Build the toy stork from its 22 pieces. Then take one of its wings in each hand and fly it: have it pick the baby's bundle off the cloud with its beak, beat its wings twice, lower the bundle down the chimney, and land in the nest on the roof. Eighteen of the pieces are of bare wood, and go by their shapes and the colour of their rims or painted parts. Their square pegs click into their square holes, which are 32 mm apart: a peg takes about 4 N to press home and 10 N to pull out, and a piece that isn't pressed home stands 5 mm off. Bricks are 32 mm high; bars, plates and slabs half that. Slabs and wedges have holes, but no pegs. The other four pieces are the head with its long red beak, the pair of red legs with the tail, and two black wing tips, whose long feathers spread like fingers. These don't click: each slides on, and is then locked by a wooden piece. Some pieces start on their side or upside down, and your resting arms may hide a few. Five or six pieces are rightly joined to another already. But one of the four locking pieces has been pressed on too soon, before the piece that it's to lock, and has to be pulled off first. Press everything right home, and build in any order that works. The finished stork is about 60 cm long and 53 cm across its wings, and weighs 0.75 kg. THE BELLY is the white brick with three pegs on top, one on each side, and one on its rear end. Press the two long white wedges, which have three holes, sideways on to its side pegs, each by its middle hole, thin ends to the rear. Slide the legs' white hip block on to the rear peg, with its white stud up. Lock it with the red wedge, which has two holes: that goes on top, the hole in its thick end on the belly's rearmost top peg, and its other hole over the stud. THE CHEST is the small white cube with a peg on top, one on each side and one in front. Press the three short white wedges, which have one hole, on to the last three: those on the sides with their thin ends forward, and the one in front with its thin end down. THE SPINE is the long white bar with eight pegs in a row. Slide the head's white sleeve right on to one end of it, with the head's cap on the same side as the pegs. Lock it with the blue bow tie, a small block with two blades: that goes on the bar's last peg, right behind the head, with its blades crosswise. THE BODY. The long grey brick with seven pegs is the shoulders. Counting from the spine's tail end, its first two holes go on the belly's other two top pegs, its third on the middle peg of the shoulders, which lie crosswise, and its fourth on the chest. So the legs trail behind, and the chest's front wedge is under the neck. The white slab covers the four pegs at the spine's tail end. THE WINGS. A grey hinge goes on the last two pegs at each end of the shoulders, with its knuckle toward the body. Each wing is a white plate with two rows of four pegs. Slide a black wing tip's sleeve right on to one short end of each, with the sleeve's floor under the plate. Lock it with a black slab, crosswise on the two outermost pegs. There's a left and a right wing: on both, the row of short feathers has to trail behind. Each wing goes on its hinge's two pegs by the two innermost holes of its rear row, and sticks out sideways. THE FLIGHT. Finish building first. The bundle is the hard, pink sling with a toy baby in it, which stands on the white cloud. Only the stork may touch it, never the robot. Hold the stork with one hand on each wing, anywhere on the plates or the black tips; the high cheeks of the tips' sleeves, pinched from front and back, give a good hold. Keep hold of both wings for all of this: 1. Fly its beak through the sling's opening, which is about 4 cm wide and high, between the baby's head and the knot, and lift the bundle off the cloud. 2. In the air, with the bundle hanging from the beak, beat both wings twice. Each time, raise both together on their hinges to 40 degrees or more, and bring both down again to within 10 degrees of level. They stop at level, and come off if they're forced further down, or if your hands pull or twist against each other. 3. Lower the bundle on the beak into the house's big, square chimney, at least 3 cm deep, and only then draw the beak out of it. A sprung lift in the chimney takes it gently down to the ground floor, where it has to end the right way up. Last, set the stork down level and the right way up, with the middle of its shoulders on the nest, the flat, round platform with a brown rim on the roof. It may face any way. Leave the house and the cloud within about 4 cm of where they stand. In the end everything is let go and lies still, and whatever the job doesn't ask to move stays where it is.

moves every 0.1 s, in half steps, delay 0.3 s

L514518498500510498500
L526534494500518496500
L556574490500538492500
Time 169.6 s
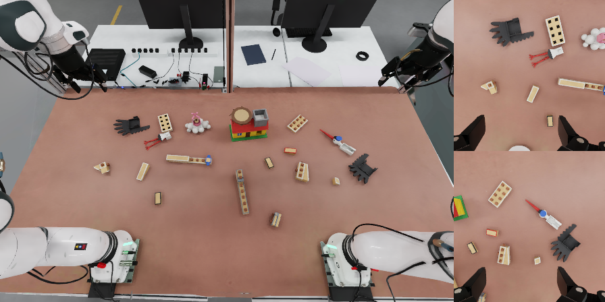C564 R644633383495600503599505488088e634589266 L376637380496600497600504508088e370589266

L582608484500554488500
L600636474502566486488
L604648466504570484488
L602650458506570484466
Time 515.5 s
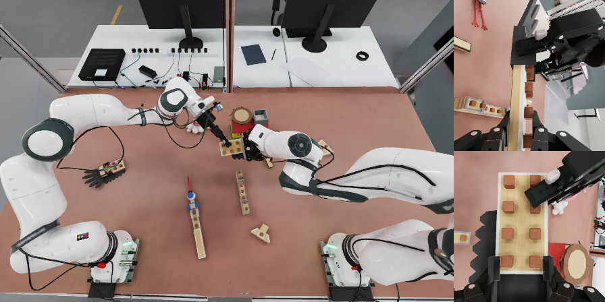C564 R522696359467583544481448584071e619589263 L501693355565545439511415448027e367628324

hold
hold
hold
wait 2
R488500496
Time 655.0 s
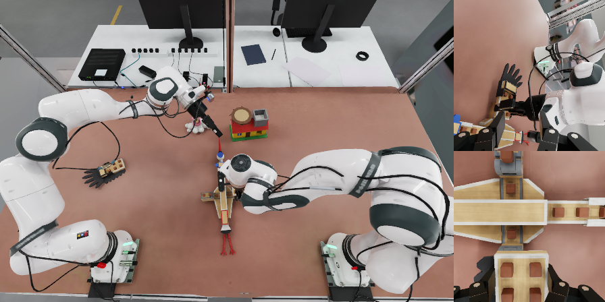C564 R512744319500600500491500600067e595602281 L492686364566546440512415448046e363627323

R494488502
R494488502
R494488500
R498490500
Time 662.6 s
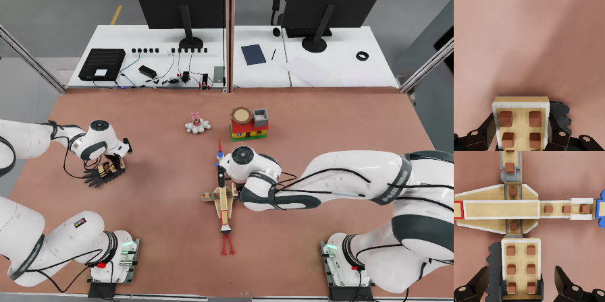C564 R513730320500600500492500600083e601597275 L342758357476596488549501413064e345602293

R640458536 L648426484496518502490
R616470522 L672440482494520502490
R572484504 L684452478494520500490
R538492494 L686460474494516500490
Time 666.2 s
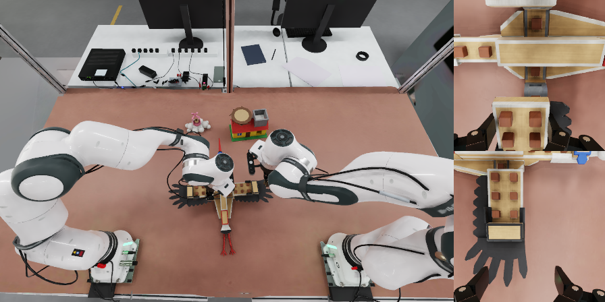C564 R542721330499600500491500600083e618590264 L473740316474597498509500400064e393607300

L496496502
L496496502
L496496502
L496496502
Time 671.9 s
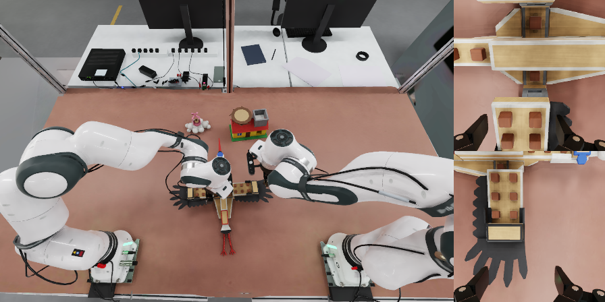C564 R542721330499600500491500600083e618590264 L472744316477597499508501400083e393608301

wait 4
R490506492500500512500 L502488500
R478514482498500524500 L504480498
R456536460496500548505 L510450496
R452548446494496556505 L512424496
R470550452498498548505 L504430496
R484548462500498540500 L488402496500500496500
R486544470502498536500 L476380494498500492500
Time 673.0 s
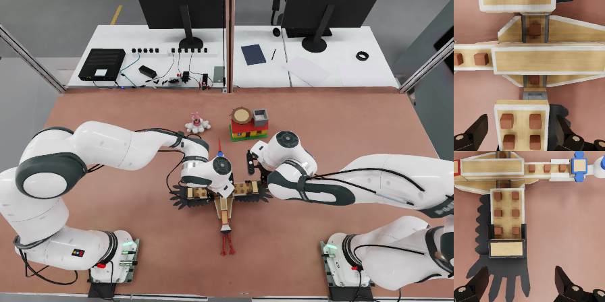C564 R535723328483599498492501600086e617590264 L475742316478598500508501400083e393607301

R492530482502498524500 L458364490496502478500
R500520492504498512500 L436394498502502478500
R504508498 L414432500506504482500e496414218
L404458510516502482500
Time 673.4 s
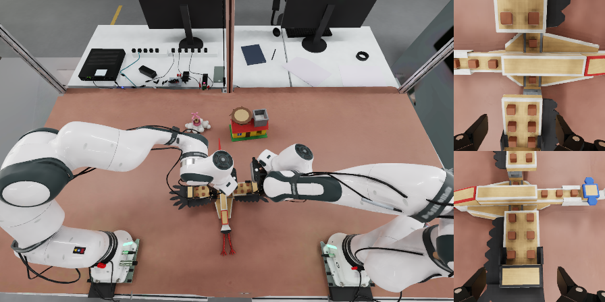C564 R530729322463593495493502600088e615590265 L479732316482598499509501400083e390603297

R502496500 L422472516520500486500
R502496500 L420484522526498466505
R504496498 L436484522526498466505e488506312
R504496498 L418502516522498446505
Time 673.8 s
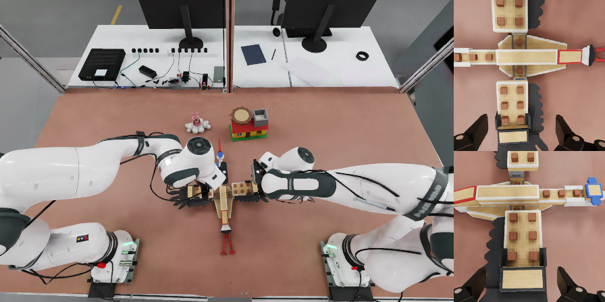C564 R530732321459591496493501600088e613591266 L474716312498600490508491401083e384591267

R504496498 L416554508516498444500
R506498498 L414604502510500440500
R506498498 L420620500508500458500
R506498498 L440618496504500476500e512492624
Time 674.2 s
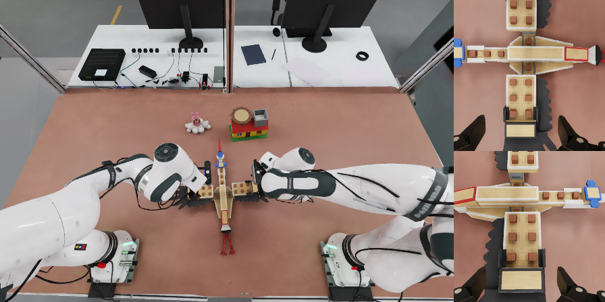C564 R529732321458591497492500600088e613591266 L467715314518598499509498400088e384590242

R506498498 L468586498500500488500
R506496500 L490552500
R504496500 L502522504
R504496500 L508502506
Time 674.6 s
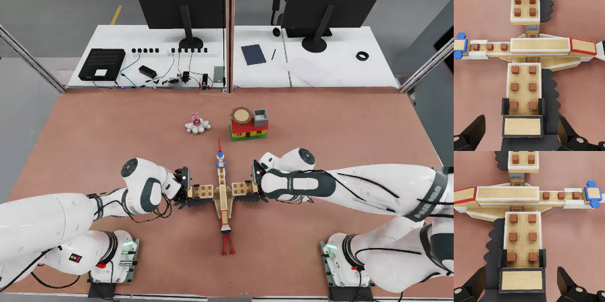C564 R529732321458591497492500600088e613591266 L456729314540591504508501400088e380589247

L506496506
L504496504
hold
hold
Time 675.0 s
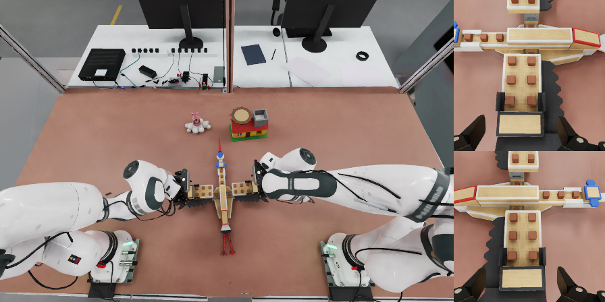C564 R530732321458591497492500600088e613591266 L455733314541591503508499400088e382589255

hold
hold
hold
R492516500 L508516502
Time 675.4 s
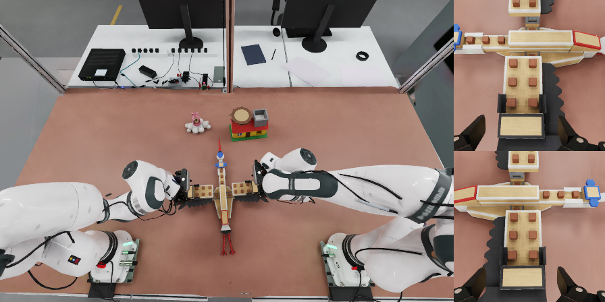C564 R530731321458591497492499600088e614591265 L455733314542591503509500400088e382589255

R484532500 L516530506
R478548500 L522546504
R472564502 L528558502
R468566508 L528556500
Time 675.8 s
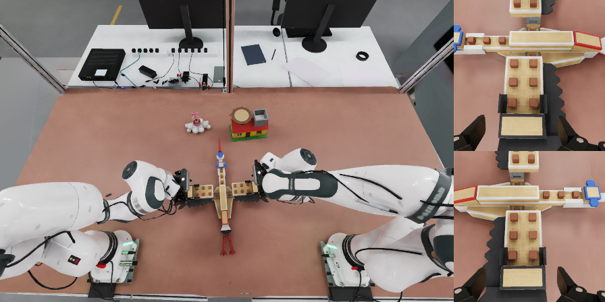C564 R530732321457590497492500600088e613591265 L456733314542590504509501400088e383589256

R466562512 L526550500
R470546516 L522534500
R476532516 L516518500
R482520516 L510508500
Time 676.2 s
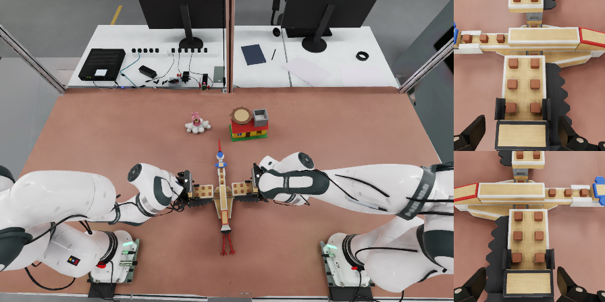C564 R529737319457590496491500600088e610592268 L458739315542591505509501400088e387591265

R484514514 L506500500
R486512512 L504498500
R488512512 L504498500
R490512510 L504498500
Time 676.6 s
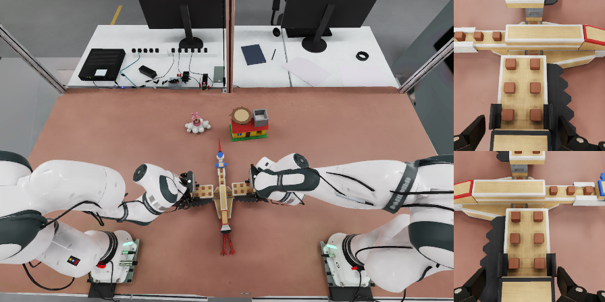C564 R527740319458591496491501600088e606594272 L460743315542591503509500400088e389592272

R492512506
R494510502
R496506500
hold
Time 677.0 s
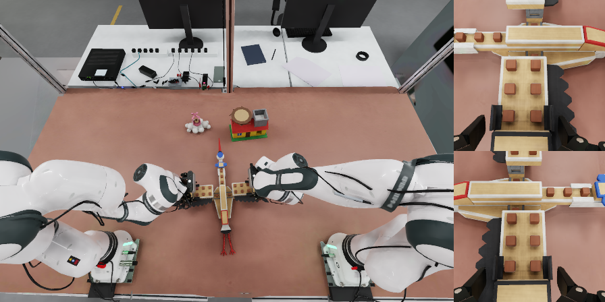C564 R526741320458590497492500600088e605595273 L460743315542591504509500400088e389592272

R500496498
R500494498
R502494498
R502494498
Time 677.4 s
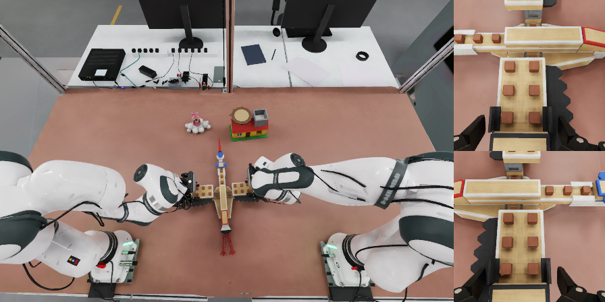C564 R525743321458591497492500600088e604596274 L460742315542591504508500400088e389592272

R502494498
R504494500
R504494500
R504494500
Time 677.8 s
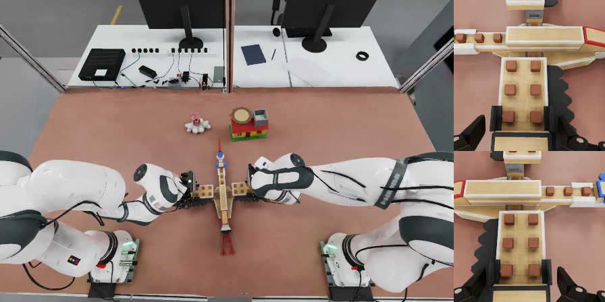C564 R525742321458591497492500600088e604596274 L460742315542591504509500400088e389592272

R504494500498500500460 L500500498500500500460
R504496498498500500460 L500500498500500500460
R504498498498500500460 L500500498500500500460
R506500496498500500460 L500500500500500500460
R506502496498500500460 L498502500500498500460
R504500496498500500460 L498502500500498500460
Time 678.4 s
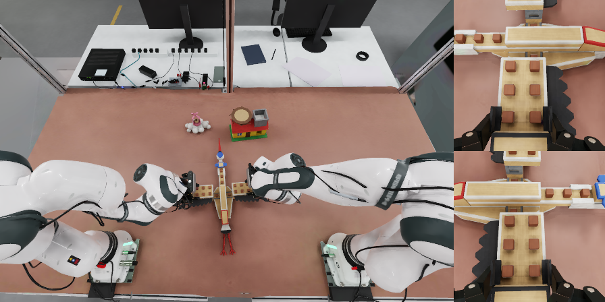C564 R525742321458591497492499600071e604596274 L460742315542591504508500400071e389592272

R504500496
R504500496
R504500498
R504500498
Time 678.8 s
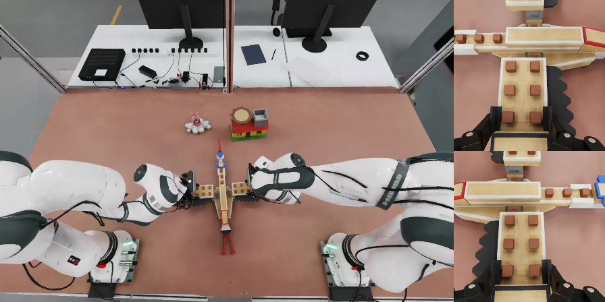C564 R525742321458590497492500600071e604595274 L460742315542591504509500400071e389592272

R504500498
R504500498
R504500498
R504500498
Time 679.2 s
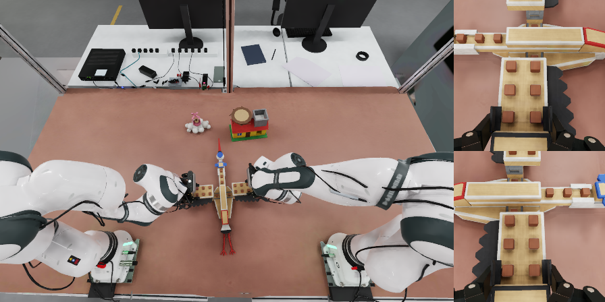C564 R525742321457590496492500600071e604595274 L460742315542591504510500400071e389592272

R504500498
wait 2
R500494500500498492490 L500494500500500508490
R496486502502498486490 L500486498498498516490
R492470502502498478490 L502468500498498524490
R488454502504500474490 L502452498498496530490
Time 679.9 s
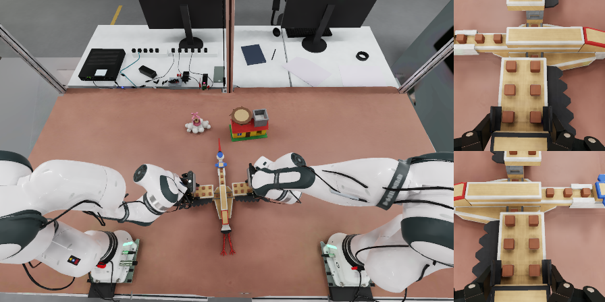C564 R525742321458591496492500600071e605595273 L460742315542591504509500400071e389592272

R480438500506500472490 L500430496498496532490e454474410
R472422500506498472490 L494410494498496536490e446472394
R456416506506498482490 L476400498500496532490e440472380
R442416518506498490490 L456396508504494528490e438476372
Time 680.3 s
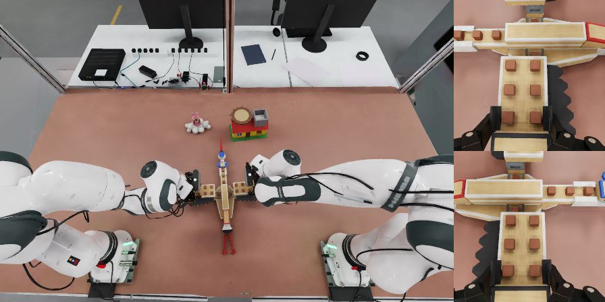C564 R527739321469595496491502600071e607594271 L463742316534594502508499400071e389592271

R422430536506496498490 L432406522506494518490
R408446544506496500490 L416424530508492512490
R392466550506494500490 L398446534508492508490
R380484552506494500490 L386464534506492506490
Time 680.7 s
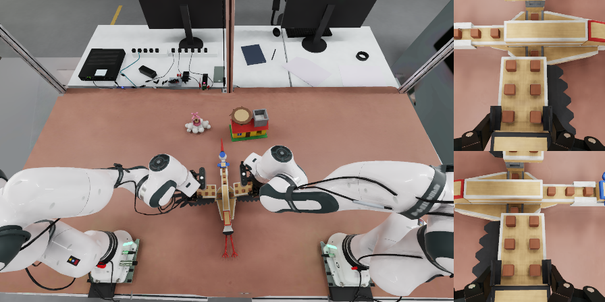C564 R525729319480598496492503600071e611592267 L464733315523597499507497400071e384590263

R394498542504494500490 L400474526504494506490
R390510542502494498490 L398478524504494504490
R388512544502494496490 L396478526504494504490
R404510538504494496490 L412476520504494502490
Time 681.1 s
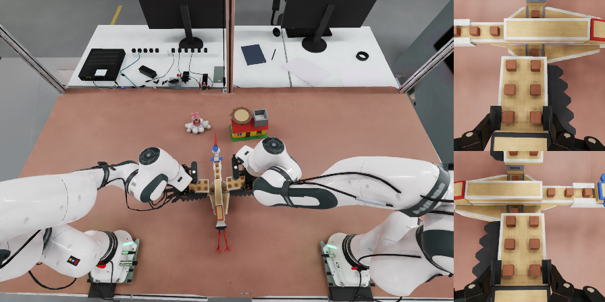C564 R516722324479598497491501600071e609592268 L454727319521598501509499400071e379588254

R406508542504494498490 L412474526504494502490
R410508544504494498490 L416472526504494502490
R426506538502494498490 L432472522504494502490
R434508542502496496490 L438474526504494502490
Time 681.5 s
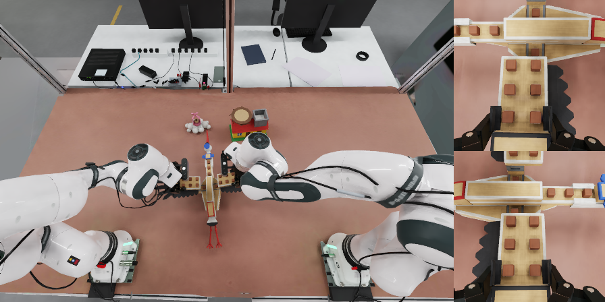C564 R505723328479598497490501600071e602596273 L444728323520598501510499401071e377588251

R440510544504496496490 L446476528
R448510540504496498490 L454476526
R456512540 L460478528
R462512540 L468478528
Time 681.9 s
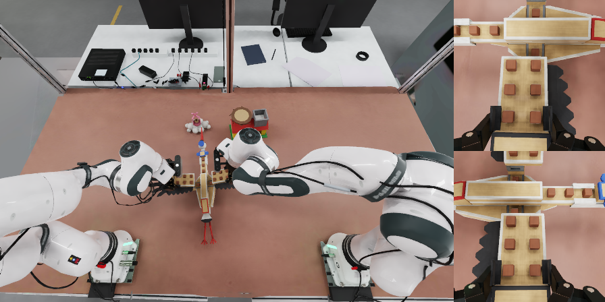C564 R499723332479598497490501599071e598599276 L438728326520598502511499401071e375588250

R468512540 L472480530
R470512538 L476480528
R472512538 L478480530
R472512538502494498490 L480484530
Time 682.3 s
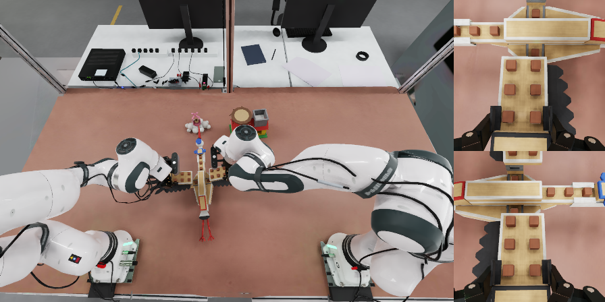C564 R496723335479598497490501599071e595601278 L434727329520598502512500401071e375588251

R474512540502494498490 L482484530
R474514538502494498490 L482486530
R474514538504494498490 L482486530
R474514532504496498490 L480486526
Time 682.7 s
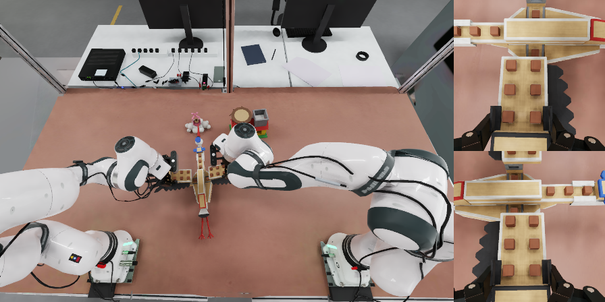C564 R495723337479598497490501600071e595602278 L434727331520598503512500401071e375588251

R474514528504496498490 L482486522
R476512526504496498490 L482484518
R476512524504494498490 L482484516
R476510524504494498490 L482484516
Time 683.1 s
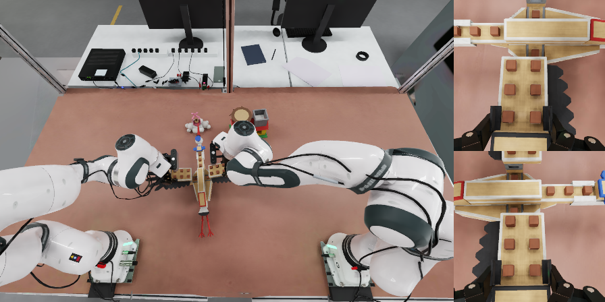C564 R495723339479598497490501599071e594602280 L433727333520598503512500401071e375588253

R476510524504494498490 L482484516
R476510522 L484484514
R480508516 L488486508
R486502508 L492488500
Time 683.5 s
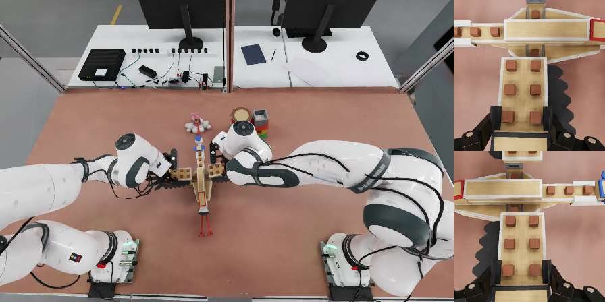C564 R495724340480598497489500599071e593603280 L433727334520598503512501401071e376588254

R492498502 L496490496
R496492498 L500492494
R498492496 L502492494
R500492494 L502496494
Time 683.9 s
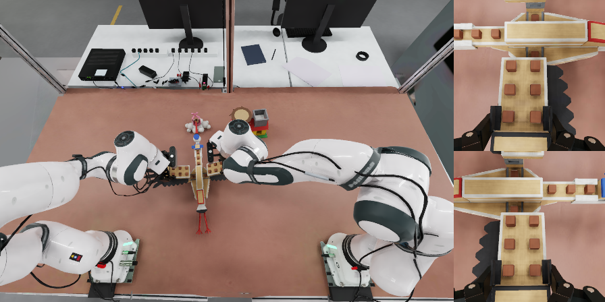C564 R492726343481598498488500599071e591606282 L431726336519598503513501401071e375588254

R500494494 L502498494
R502494496 L502502494
R502494496 L502504496
R502494496 L502504496
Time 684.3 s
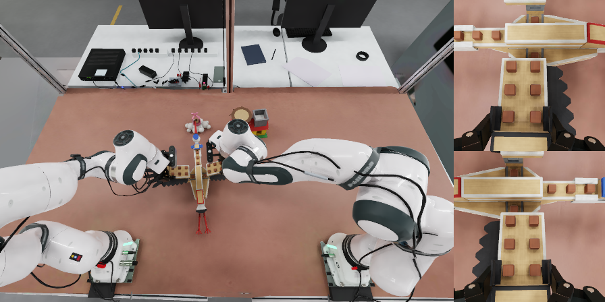C564 R492725343481598498487500599071e590606282 L431725336519598503513501401071e375588252

R502494496 L502504496
R502496496 L502504496
R504496498 L502502496
R504498498
hold
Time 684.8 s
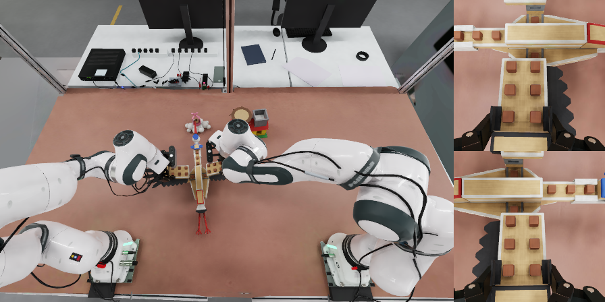C564 R492725343481598498487500599071e591606282 L431725335519598503513501401071e375588252

hold
hold
hold
hold
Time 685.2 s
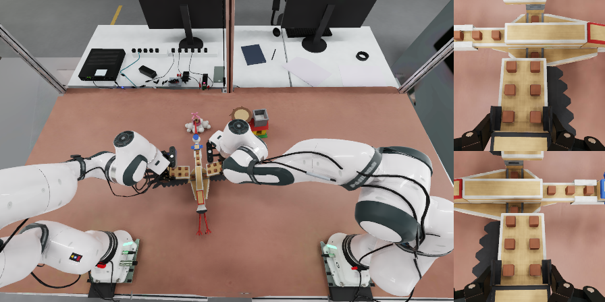C564 R492724343481598498487500599071e591605282 L431725335519598503513501401071e375588252

hold
hold
L498502502
R500500502498502502490 L498502504500502502490
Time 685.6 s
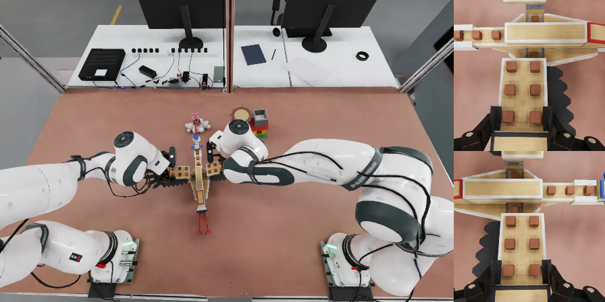C564 R492724343480598498487499599071e591605282 L431725335519598504513501401071e375588252

R500500504 L498502508
R500500508 L496502512
R500500512 L496502518
R498500518 L494502522
R496500522 L494504528
R496500526 L492504532
R494502530 L492506536
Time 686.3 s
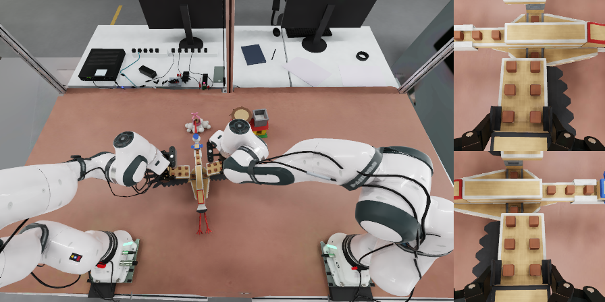C564 R492724343480598499488499599071e591605282 L431725336519598505513502401071e375588252

R494504532 L492508536
R492506532 L492512538494502502490
R492510532 L490514536494502502490
R492512526 L490516532494504502490
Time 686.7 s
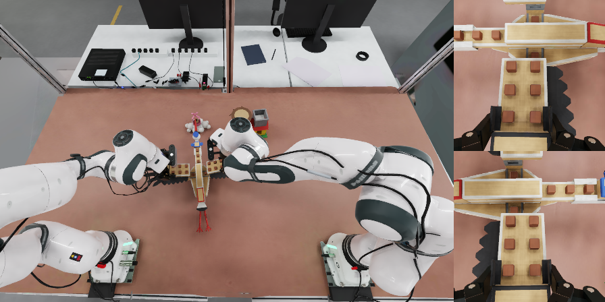C564 R492723346479598499488498599071e592605282 L431724338519598506513503401071e375588252

R490512526 L490516530494504502490
R490512526 L490516532494504502490
R492510522 L490516528494504502490
R492510522 L492514528494504502490
